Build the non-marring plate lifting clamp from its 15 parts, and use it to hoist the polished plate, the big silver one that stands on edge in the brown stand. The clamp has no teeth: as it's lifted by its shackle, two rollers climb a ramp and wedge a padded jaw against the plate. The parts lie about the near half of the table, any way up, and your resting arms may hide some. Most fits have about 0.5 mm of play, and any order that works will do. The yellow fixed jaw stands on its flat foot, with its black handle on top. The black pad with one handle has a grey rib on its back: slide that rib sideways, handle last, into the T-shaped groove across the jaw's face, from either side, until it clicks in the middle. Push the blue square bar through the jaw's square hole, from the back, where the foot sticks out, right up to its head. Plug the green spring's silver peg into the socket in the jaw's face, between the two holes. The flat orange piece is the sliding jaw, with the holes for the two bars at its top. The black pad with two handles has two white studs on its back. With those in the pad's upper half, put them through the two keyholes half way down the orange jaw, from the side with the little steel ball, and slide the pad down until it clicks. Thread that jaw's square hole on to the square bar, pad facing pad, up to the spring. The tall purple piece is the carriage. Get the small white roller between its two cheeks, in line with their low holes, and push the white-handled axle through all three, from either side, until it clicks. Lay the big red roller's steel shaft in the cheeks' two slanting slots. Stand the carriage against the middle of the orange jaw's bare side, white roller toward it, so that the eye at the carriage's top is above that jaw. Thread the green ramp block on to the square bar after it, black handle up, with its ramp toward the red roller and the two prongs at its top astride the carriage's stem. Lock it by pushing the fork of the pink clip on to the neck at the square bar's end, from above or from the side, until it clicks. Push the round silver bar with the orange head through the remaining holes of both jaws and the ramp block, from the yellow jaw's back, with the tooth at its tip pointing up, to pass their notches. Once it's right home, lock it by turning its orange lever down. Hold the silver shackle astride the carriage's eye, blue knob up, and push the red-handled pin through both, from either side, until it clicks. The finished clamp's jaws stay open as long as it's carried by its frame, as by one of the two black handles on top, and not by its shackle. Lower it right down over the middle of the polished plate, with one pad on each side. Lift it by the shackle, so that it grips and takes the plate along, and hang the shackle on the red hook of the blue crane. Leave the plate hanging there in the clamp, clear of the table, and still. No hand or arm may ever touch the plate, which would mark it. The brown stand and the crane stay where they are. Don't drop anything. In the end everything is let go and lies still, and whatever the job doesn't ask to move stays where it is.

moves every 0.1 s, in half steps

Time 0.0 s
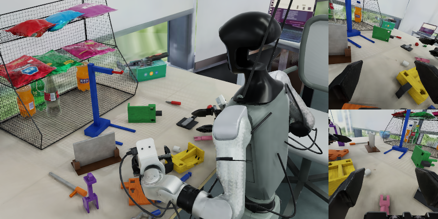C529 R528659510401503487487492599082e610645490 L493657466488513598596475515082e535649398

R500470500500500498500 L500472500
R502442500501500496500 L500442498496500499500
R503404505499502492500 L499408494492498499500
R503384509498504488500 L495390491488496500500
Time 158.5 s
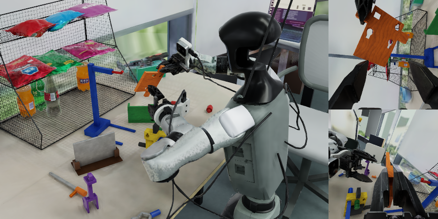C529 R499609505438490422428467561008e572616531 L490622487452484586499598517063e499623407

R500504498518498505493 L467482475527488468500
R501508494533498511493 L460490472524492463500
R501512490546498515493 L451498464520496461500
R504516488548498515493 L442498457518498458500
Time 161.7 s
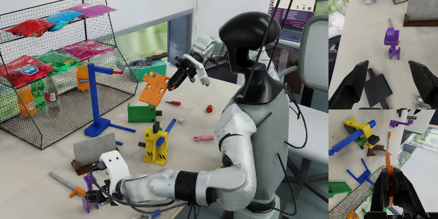C529 R506621499436561453465422448008e577604531 L462651415432555549568520571063e534615379

R504508503529490510493 L530522460505478482500
R506510503531488511493 L537526455503474480500
R504506503529490510493 L534526459503476482500
R503504505531488511493 L538524459502474484500
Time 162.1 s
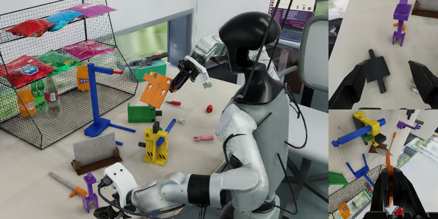C529 R507623499436565460474432431008e577604531 L468656406432562539557511582063e541615378

R503506507533486511493 L545526454505470482500
R503506507527488510493 L540522461504476484500
R503508507529488510493 L542520464502474486500
R503506507531486511493 L546522460502472486500
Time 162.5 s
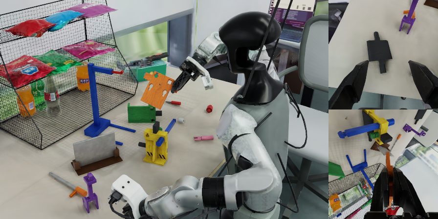C529 R508624500435568465483442421008e577603531 L474659400432567530545506589063e546615378

R503506507527488508493 L546522464502472486500e542504506
R503504507527486508493 L532524474501478490500e529510506
R503504507525486508493 L527530480501480490500
R501504508525488508493 L527532480499482490500
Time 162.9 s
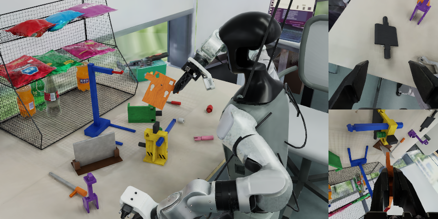C529 R509625501435570471494457410008e577603531 L480664394432570519529503596063e552617380

R499504506518492505493 L522526487499486492500
R501504506525488508493 L515514494501492494500
R503506507533482509493 L510508499
R503508509541478510493 L510506501
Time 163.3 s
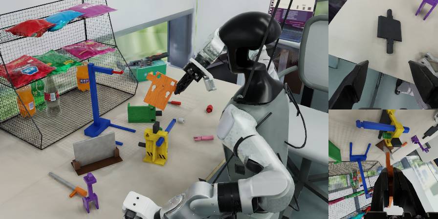C529 R510625501435572476504471404008e576602531 L482666392432572516525502597063e554618380

R502508510543480508493 L510504501
R502506510545480509493 L508504501
R503506509545480509493 L508504501
R503504509545480509493 L506504499
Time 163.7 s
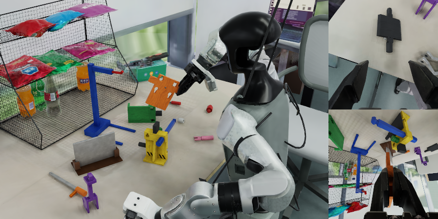C529 R512626502434574486518497402008e575601531 L482666393433572516524502597063e554617380

R501504508545482509493 L504502499
R501502508545482507493
R499500506545484507493
R500500502545484507493
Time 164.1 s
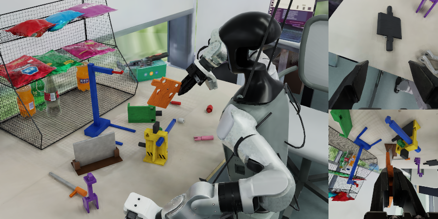C529 R512625502431573497530524408008e572599530 L483666392433573516524502597063e554617380

R502502498544484506493
R500504500530490504493
R497506504514496502493
R495504505
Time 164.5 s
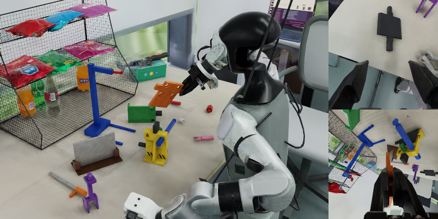C529 R513625501430571503535539415008e571597530 L483666392433573516524502597063e554617380

R493502505
R493502503
R493500503
R495502503
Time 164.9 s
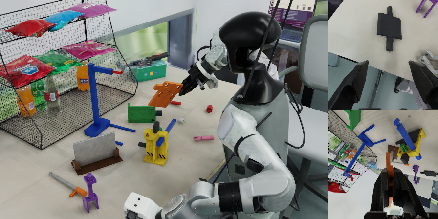C529 R513625502429571504535539415008e570598530 L483666392433573516524502597063e554617380

R497502504
hold
hold
hold
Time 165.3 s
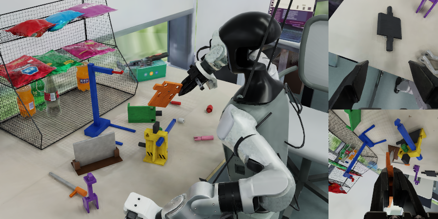C529 R512625502429571504534539415008e570598530 L483666392433573516524502597063e554617380

hold
L487514508500502502473
L476526513502502502473
L478526511500502502485
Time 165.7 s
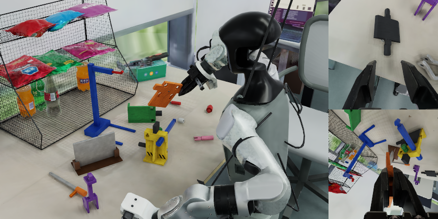C529 R512626502429571504534539415008e570598530 L480668394432571518525500597038e552620380

L483526504
L483524504
L481522503
L490518501
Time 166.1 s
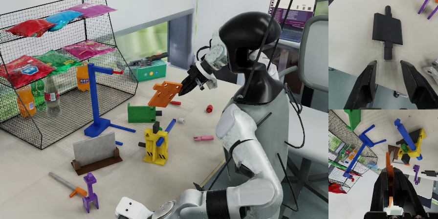C529 R512625502429571504534539415008e570598530 L477672395432571517525500597037e548623380

L492514501
L490512502
L487512504
L489512504
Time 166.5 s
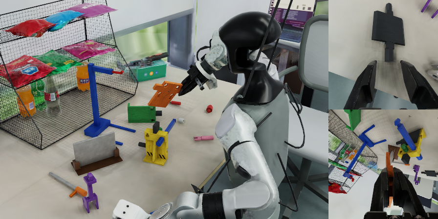C529 R512625502429571504534539415008e570598530 L476674396432572517525500597037e547624380

L489514504
L491510503
L494506501
L496502501
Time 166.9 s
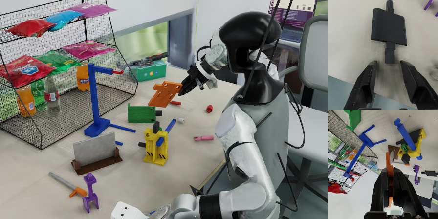C529 R512625502429571504534539415008e570598530 L475676396433572517525500597037e545626381

L495500503
L495498503
L496498501500502500464
L498500502500500500464
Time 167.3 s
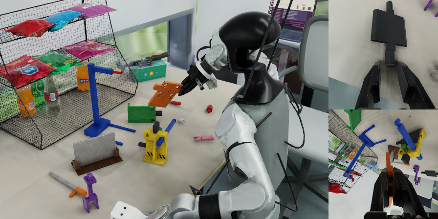C529 R512625502429571504534539415008e570598530 L474676396432572517525501597018e545626381

L500500502500500500478
L500500502500500500486
L502500502500500500486
L502502500500500500486
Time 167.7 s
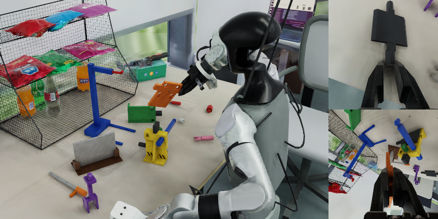C529 R512625502429571504534539415008e570598530 L474676396432572517525501597014e545626381

hold
hold
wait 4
L499474496500502502490
L497450493
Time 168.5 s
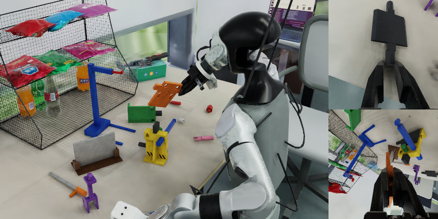C529 R512625502429571504534539415008e570598530 L475674395432572516525502597014e546625380

L485432482495510518490
L471426477493518531490
L465426479490522541490
L466426485488522543490
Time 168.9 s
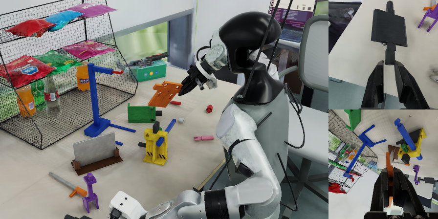C529 R512625502429571504534539415008e570598530 L471663392423561521534510594014e548622380

L470424500488524543490
L473424508486524542490
L475424517488526541490
L476426525488526541490
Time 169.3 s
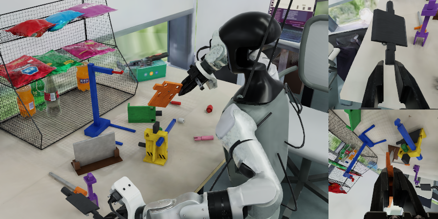C529 R512625502429571504534539415008e570598530 L466652394415543530543526586014e548623380

L479430531490526541490
L483434536490526541490
L486438542490526541490
L487440547490526539490
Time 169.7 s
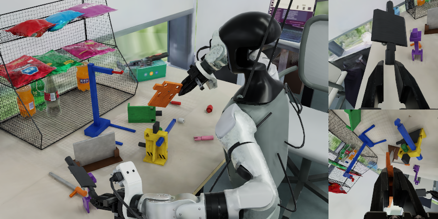C529 R512625502429571504534539415008e570598530 L463641400412524541548542577014e546625381

L490446553490526539490
L493454558488528537490
L499458564488530539490
L502462565488530537490
